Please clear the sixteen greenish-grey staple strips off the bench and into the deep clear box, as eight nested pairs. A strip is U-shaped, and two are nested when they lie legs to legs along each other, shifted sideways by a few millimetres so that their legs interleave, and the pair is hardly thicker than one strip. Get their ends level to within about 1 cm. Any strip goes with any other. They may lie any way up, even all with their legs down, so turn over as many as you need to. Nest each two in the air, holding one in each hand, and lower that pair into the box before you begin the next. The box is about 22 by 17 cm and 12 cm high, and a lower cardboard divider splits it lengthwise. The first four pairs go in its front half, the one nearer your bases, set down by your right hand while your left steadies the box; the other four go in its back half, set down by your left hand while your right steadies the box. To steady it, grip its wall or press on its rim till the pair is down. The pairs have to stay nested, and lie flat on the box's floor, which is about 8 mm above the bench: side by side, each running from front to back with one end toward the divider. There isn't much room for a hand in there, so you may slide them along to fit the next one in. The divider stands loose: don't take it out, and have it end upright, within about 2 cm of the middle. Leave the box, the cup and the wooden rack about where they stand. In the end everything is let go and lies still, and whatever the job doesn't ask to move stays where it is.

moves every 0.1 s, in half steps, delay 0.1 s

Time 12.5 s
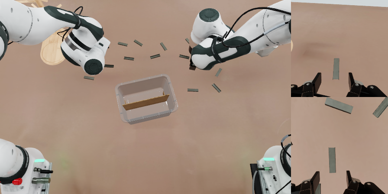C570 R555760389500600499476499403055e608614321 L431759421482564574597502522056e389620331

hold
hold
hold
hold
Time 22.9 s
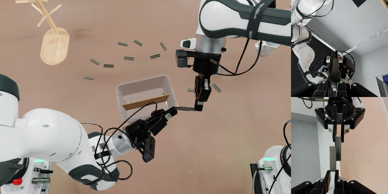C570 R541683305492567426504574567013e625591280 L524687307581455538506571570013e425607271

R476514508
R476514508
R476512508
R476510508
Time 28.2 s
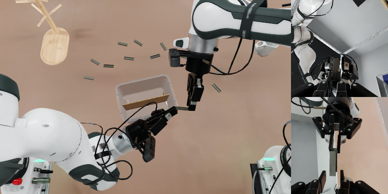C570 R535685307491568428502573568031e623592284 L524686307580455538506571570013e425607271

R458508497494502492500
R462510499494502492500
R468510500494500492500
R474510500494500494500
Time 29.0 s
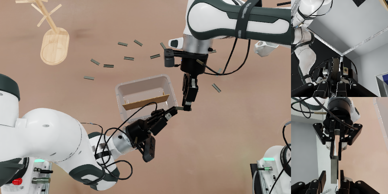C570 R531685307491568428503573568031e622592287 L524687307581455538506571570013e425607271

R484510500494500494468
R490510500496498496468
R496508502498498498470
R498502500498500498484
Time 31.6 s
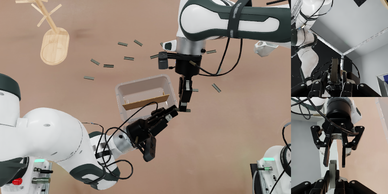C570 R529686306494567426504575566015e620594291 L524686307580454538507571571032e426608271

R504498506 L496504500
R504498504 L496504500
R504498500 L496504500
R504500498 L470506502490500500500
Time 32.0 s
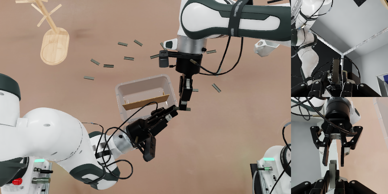C570 R529686307493567426505575566015e620594291 L524686307581454538507571571032e426607271

R504500496 L446508503480502500500
R504502496 L440510503466502496500
R504502496 L440504505454498493500e454466483
R504502496 L448500507448496491500e448464481
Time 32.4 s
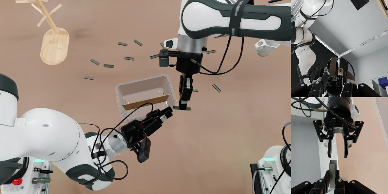C570 R529686307492567426505574567015e621593291 L519690307582458539509577564032e424606271

R504502496 L456502505444494489500
R504514502504504496490 L460502501442494489500
R504524508506508492490 L462506499442492487500
R494532514512516486490 L462510499442492487500
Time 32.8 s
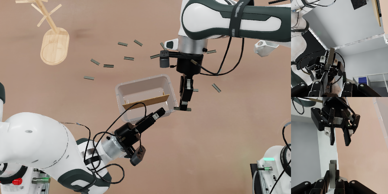C570 R529686307492567426506574567015e621593290 L513692308580467550512590542032e419603269

R482536518516520482490 L462512499444490485500
R474536518518524478490 L462514501444490483468
R468536516520522476490 L464514502444488483468
R466536514522522476490 L464516502444486481469
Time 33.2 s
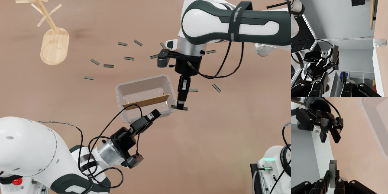C570 R527691309489571431519570569015e621593290 L509695308577476559517597516024e414599268

R464536516522522476490 L464516502444484481484
R464538516522522476490 L466516500444484479500
R464538518520524476490 L466518500446484477500
R462538517520524478490 L468518500446482477500
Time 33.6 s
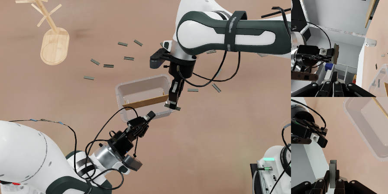C570 R522695311487578439535561571015e620593289 L505699308572487568525596492001e410597266

R460540517520524478490 L468518500448480477500
R458540517518524480490 L470520498448478475500
R456542515518524480490 L472518496448478475500
R452544515516526482490 L476520496448476473500
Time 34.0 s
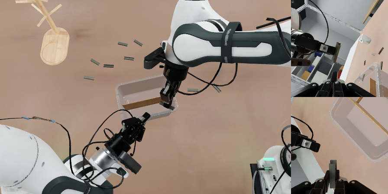C570 R517698314486585449550550570015e619593288 L500703308566497575536589471001e406596266

R450546517516526482490 L476520496448474473500
R448548517516526484490 L478520496450472471500
R446548517514526484490 L478520494450472471500
R444548515514526486490 L478520492452470471500
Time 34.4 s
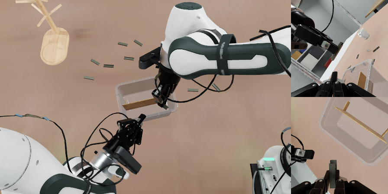C570 R512702316486590459564540566015e618594288 L496707308559508581550575456001e404595265

R444548515514528486490 L478522492452470471500
R442546515514528488490 L478522492454468471500
R442546515514528488490 L478522492456468471500
R442546515514528490490 L480524494456466469500
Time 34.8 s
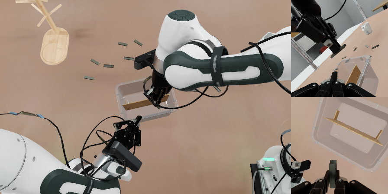C570 R507707318485594469576531557015e615595290 L493711308550518585565557450001e402594265

R442548515514528492490 L480524494456464469500
R442550515514530492490 L480526496458462469500
R444554515514530492490 L480526496458462469500
R446556515514530492490 L482526498460460469500
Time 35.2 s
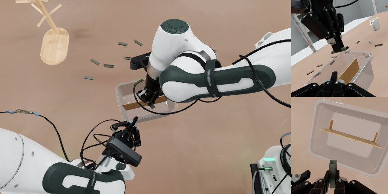C570 R502711320485597479586524546015e613596291 L489715308540528587579537451001e401594265

R446558513514530494490 L482528498462460469500
R448560511514530496490 L484528500462458469500
R452560509514528496490 L486528500464460472500
R460552505510520498490 L492522500472468478500
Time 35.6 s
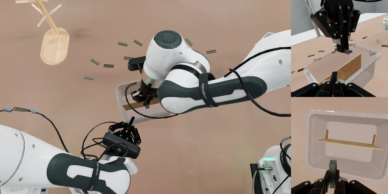C570 R498716323484598489593518533015e609598293 L486719309530537588591517461001e401594266

R468550502506512498490 L494520502478474484500
R472548502504508498490 L496520502484478488500
R476546504504506498490 L496522500486480490500
R476546502504504498490 L498524500486482492500
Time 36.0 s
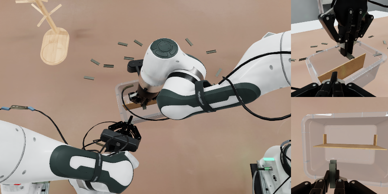C570 R496720323484599493595517525015e607599294 L484721310525542587595507469001e401594267

R476546500 L500526500486484492500
R476546498504502500490 L500528500486484494500
R476546498504502500490 L500528500488484494500
R478540496 L500526498490486496500
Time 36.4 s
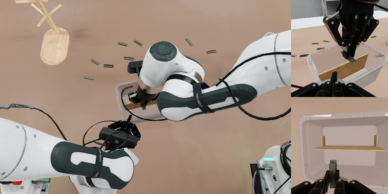C570 R496723324484599495596517523015e605600295 L484722312523544587596503473001e401594267

R480534494 L502524494490488498500
R480528496 L504524492492488500500
R480526496 L504522492492490500500
R480526496 L506520492492490500500
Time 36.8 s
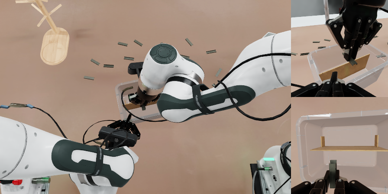C570 R495724324484599495596517522015e604601296 L483723312522544587597501474001e402594267

R480526496 L506520492492490500500
R480524496 L508518492494492500500
R482516498 L506514494496494500500
R484508502 L504510496
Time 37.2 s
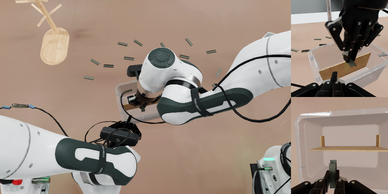C570 R494727323484599496596516523015e603601297 L484724312519547586598500478001e403595268

R490500506 L500504498
R496494506
R500494502 L498494498
R504494498 L498492498
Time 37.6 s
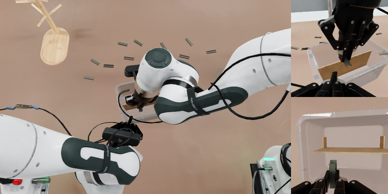C570 R492728324484599496596517523015e601603298 L484726311518548586598501479001e405595268

R506496496 L498492500
R508498496 L496492502
R508498496 L496492502
R508498498 L496492502
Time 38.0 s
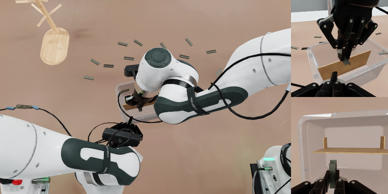C570 R492728324484599496596517523015e601603298 L484726311518548586598500479001e405595268

R506496498 L496492502
R506496498 L496492502
R504496498 L496492502
R504496498 L496492502
R504496498 L496494502
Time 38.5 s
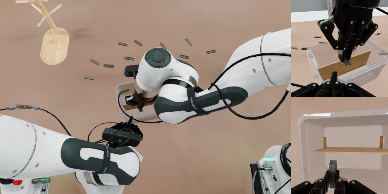C570 R492728323484599496596516523015e601603298 L484726311518548586598500479001e405595268

R504496498 L494496502
R504496498 L494498502
R504496498 L496500500
R504496498
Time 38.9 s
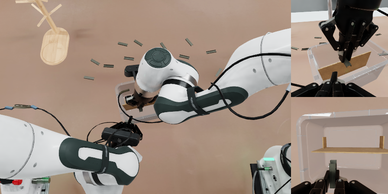C570 R492728323484599496596516523015e601603298 L484725311518548586598500479001e404595268

R504498498
hold
hold
hold
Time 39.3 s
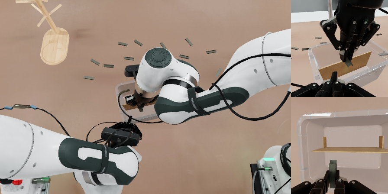C570 R493728323485599496596516523015e602603298 L484725311518547586598500479001e404595268

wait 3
R496516500 L502508498
R492532498 L502516496
R486562500 L502522496
R476588502 L502526496
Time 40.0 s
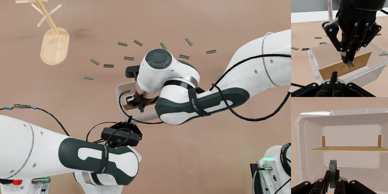C570 R494729323485599496596515523015e601603298 L484725311518547586598500479001e404595268

R474580502 L502526498
R468596502 L502528498
R466596504 L504530498
R466582506 L506528498
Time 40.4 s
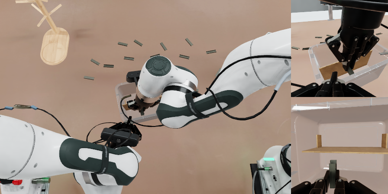C570 R494738322485599496596515524015e598606301 L483726311518548586598501479001e405595268

R464578506 L506528498
R464572508 L508528498
R464566508 L510528498
R468554508 L510526498
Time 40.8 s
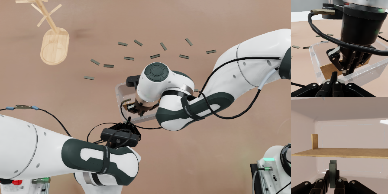C570 R493746321485599496596515523015e594610304 L482728311517548586598501480001e406595268

R470550508 L512522498
R472546508 L514520498
R474546508 L514518498
R474542506 L514518498
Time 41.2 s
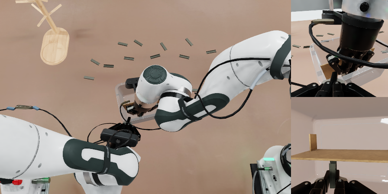C570 R492750321485599496596516523015e592613305 L482729311517548586598501480001e407596268

R474542506 L516516500
R476544506 L516512500
R476540508 L514510498
R478538508 L510510498
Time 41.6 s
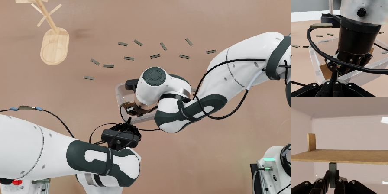C570 R491752321485599496596516523015e590614305 L483729311518547587598500480001e408597268

R478536508 L506510498
R478534506 L502510498
R478534506 L500510498
R478532506 L498510498
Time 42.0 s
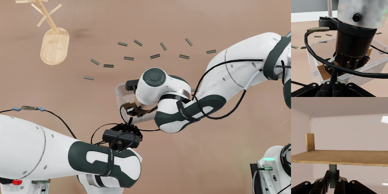C570 R491754321485599495596516523015e590615306 L484729311518546587598500479001e409597268

R478530508 L498510498
R478530508 L498510498
R478528508 L498510498
R482526506 L498510498
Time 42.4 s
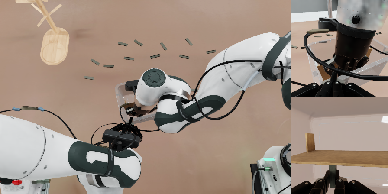C570 R491755321485599496596516523015e589615306 L484729311518546587598500479001e409597268

R486520504 L498510498
R492512502 L498510498
R496502502 L498510498
R502498500 L498510498
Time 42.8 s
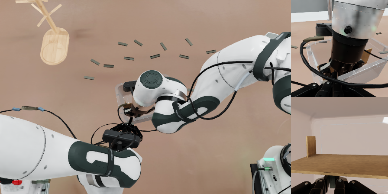C570 R488758322484599496596516523016e586618307 L484729311519546587598500479001e409597268

R506496498 L498510498
R506496498 L498510498
R506496498500502498514 L498510498
R506496498 L498510498
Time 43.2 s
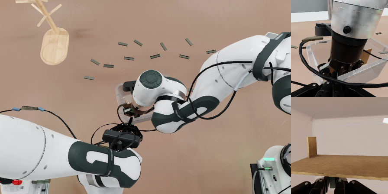C570 R488758322484599496596517523016e586619307 L484729311519546587598500479001e409597268

R506496498 L498510498
R506496500500500498496 L498510498
R506496500500500498489 L498510498
R506496500500500498490 L498510498
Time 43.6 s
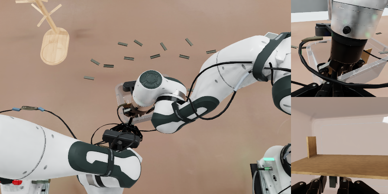C570 R488758322484599496596516522024e586619307 L484729311519546587598500479001e409597268

R506496500 L498510498
R504496500 L498510498
R504494502 L498510498
R502494502 L498510498
R502494502 L498510498
R502494500 L498510498
R502496500 L498510498
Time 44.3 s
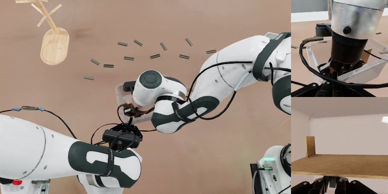C570 R488758322485599496596516522019e586618307 L484729311519546587598500479001e409597268

R506468500 L498510498498502502540
R512440502 L498510498498502502540
R516414502 L498510498498500502540
R520398498 L496512498498500500535
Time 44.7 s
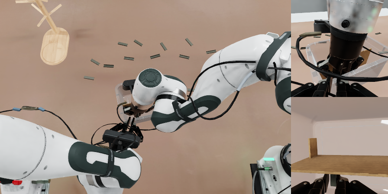C570 R488754323485599497596515523019e588616306 L484729311519546587598500478019e409597268

R526392492 L494510500496500500523
R528396490 L492510500496500500511
R528400490496498502529 L490508502
R526402490496496502529 L490508502
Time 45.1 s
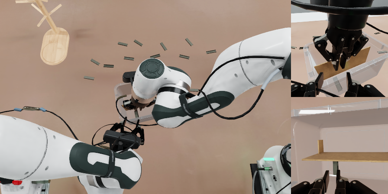C570 R490738324486599499597514521019e595608302 L485730311520546587597500478048e410597268

R524404490496494502527 L490508502
R528392502496492502515 L484462494492490500500
R534382514496488500500 L478418486488482500500
R537414541496488500500 L462412511484472498500
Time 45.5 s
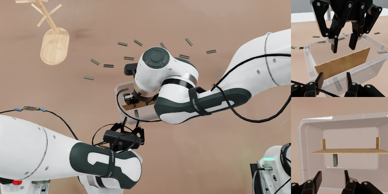C570 R494723325487599499597513521047e603601297 L485729311518546587598500479048e409597268

R537452563498488500500 L453408537484472498500
R531488572496488500500 L445418561484472498500
R525512576494488502500 L435444581484470498500
R519520580494488502500 L427464589484470500500
